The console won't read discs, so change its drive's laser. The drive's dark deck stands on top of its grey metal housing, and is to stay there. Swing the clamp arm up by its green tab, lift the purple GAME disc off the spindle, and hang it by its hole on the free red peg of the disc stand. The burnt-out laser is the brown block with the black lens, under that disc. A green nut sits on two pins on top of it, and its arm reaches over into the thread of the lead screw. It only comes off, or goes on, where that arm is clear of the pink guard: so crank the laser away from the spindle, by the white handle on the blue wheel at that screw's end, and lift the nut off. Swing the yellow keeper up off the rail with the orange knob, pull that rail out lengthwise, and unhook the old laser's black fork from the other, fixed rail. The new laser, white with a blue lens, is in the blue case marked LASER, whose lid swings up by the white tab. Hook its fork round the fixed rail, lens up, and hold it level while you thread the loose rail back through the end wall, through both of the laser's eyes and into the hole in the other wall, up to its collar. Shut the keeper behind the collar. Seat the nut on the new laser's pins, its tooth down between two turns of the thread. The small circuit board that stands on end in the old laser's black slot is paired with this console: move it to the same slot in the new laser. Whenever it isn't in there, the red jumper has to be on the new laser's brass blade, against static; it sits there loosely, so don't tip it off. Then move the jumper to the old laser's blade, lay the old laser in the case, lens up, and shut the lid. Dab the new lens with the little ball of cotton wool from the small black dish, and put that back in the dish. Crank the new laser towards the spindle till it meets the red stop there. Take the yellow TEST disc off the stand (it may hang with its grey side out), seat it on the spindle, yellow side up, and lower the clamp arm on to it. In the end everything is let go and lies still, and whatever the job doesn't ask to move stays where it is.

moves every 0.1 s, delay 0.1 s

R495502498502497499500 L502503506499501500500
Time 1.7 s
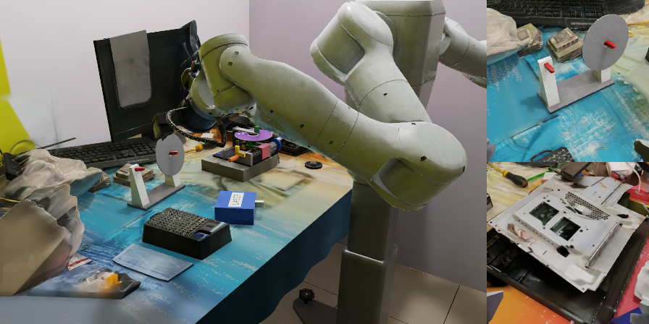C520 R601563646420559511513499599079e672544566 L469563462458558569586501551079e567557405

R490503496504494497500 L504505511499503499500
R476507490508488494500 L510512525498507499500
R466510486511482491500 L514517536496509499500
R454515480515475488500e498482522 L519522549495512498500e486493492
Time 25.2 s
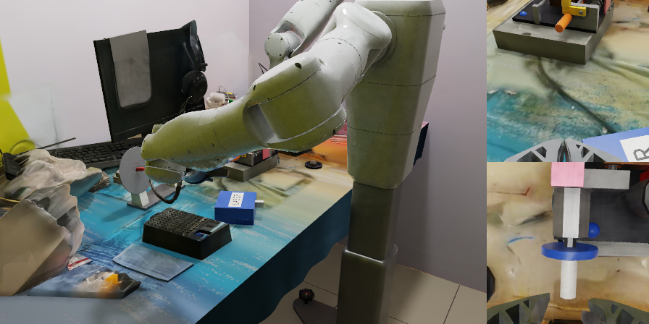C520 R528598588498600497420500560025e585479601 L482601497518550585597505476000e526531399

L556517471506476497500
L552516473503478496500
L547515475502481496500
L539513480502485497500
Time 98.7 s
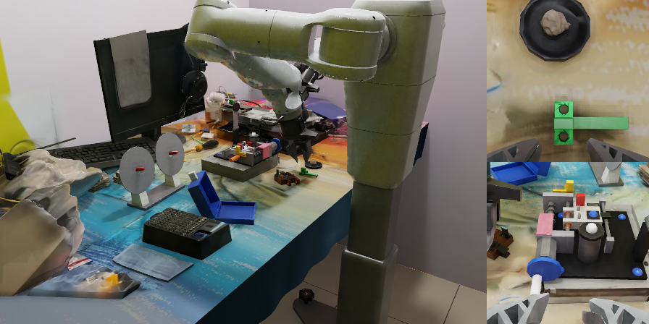C520 R534585606448556435422500562026e622502614 L543615559527594522579491440026e484514490

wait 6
L501505501
L503509502
L505517504500501499500
L506521505
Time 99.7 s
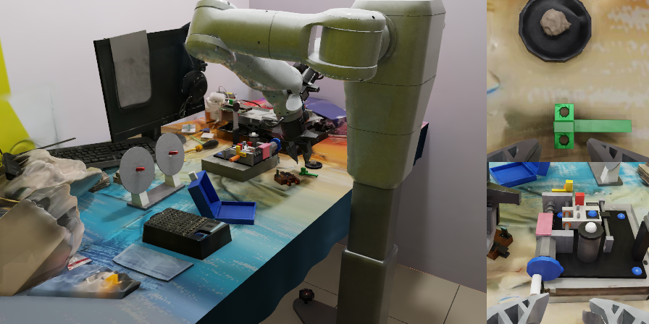C520 R534585607448556436422500563026e622502614 L544618560527594522579492439026e485515491

L504518503
L503512502
L501506502
L500503501
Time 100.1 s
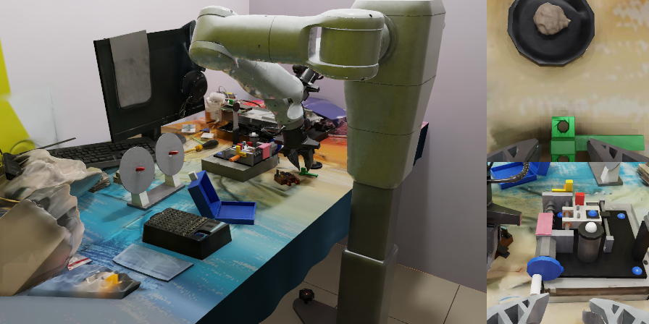C520 R534585607448556436422500563026e622502614 L545623560528594522579491439026e486518494

hold
hold
hold
L500501501500500500482
L500501501500500500482
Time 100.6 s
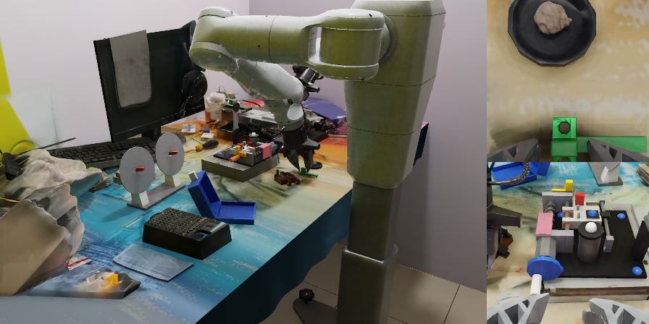C520 R534585607448556436422500563026e622502614 L545623561528594522579491439018e486519494

L501500500500500500490
L500500500500500500495
L500500500500500500495
L501500500500500500495
L501494500
L500488500
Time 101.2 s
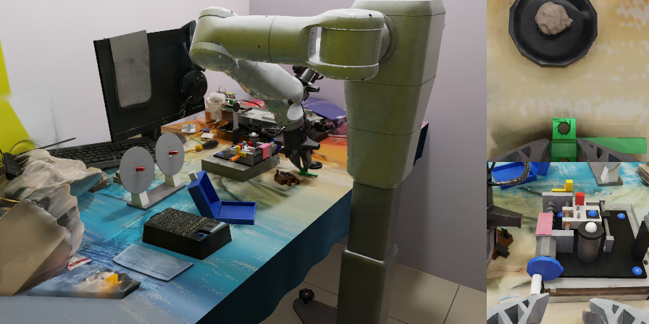C520 R534585607448556436422500563026e622502614 L545623561528594522579491439013e486517494

L500472501
L500460501
L495455503
L489457504e501462490
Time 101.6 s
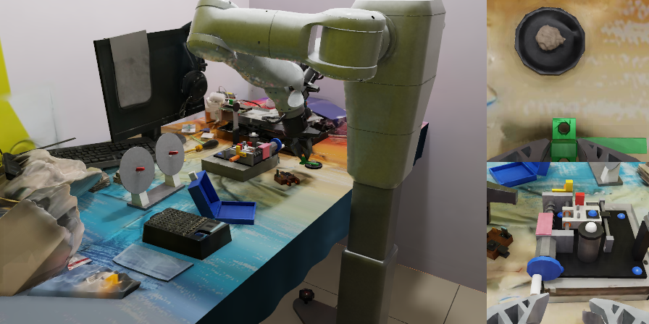C520 R534585607448556436422500563026e622502614 L545612560528594521579490439013e485512491

L475465506502500502490e502462488
L463473508502500503490
L449483509502499503490
L440488513503498503490
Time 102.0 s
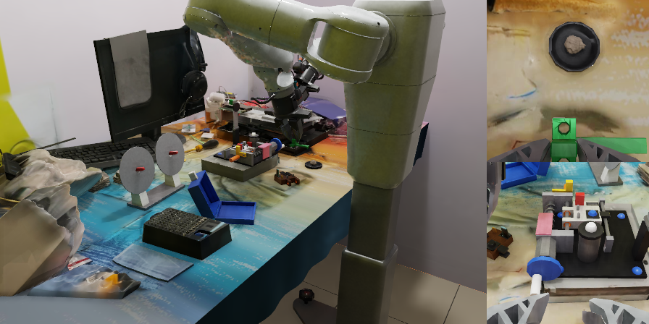C520 R534585607448556436422500563026e622502614 L532599563527594523578493438013e485500486

L437491512502497504490
L439492512502498504490e501489492
L448494511502498503490
L454497508502498502490
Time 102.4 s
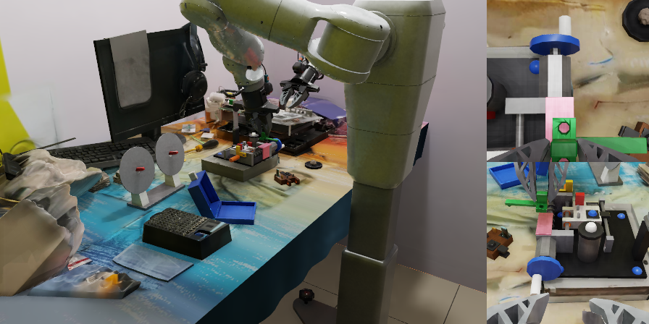C520 R534585607448556436422500563026e622502614 L512596566523594526579498439013e485496482

L470502505
L479506503
L492510501
L497511500
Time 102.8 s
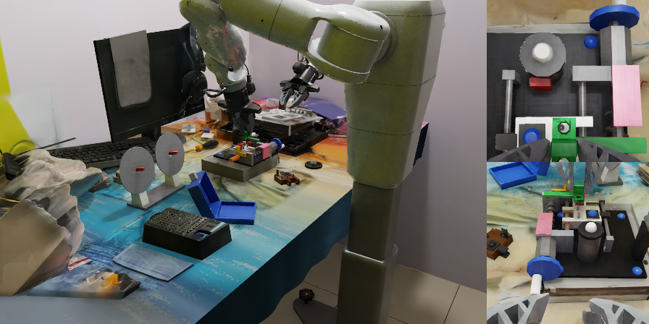C520 R534585607448556436422500563026e622502614 L501597568521594528580500440013e485497481

L500507500
L500503500
hold
hold
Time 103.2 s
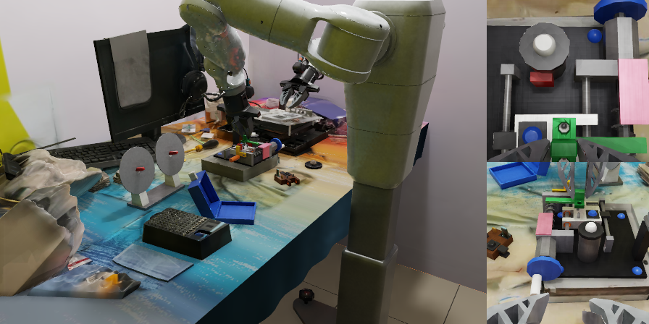C520 R534585607448556436422500563026e622502614 L501599568521594527580499440013e485498482

hold
L500501500500499501490
L500502501500498501490
L502502500
L502502500
L502502500
